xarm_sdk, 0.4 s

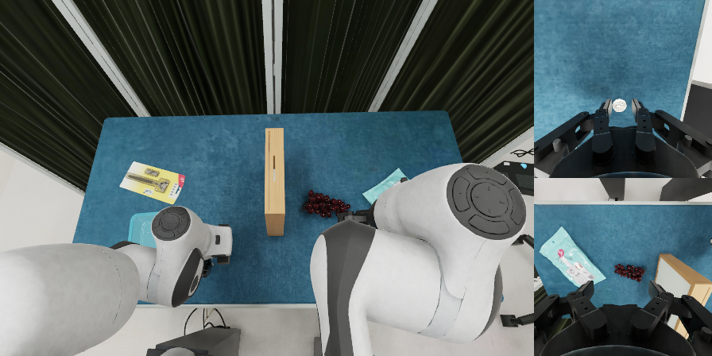R 362 -163 295, 20 2 -98, -9 100 0, 85. L 303 210 32, -3 0 -100, -99 -13 3, 34. Camera 193 10 867, 40 6 -92, 9 -100 -3
right.set_servo_cartesian([361.6, -162.9, 295.3, -179.9, 11.8, -174.9])
right.set_gripper_position(850)
left.set_servo_cartesian([302.6, 209.8, 31.7, 178.3, 0.2, -82.7])
left.set_gripper_position(337)

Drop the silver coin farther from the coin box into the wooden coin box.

right.set_servo_cartesian([361.6, -162.9, 295.3, -179.8, 11.7, -174.9])
right.set_gripper_position(846)
left.set_servo_cartesian([305.8, 210.7, 30.6, 180.1, -0.3, -81.1])
